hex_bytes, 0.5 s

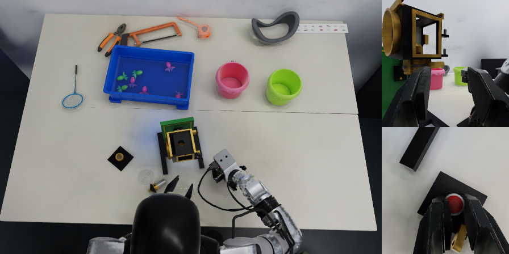R 109 1064 247, -36 82 45, 78 -1 63, 20. L -11 931 172, 45 -45 77, 86 0 -50, 38. Camera 1079, 1 94 35, 100 -1 0

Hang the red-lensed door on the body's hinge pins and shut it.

9407F46668869158EBFFF80080080080080080087E
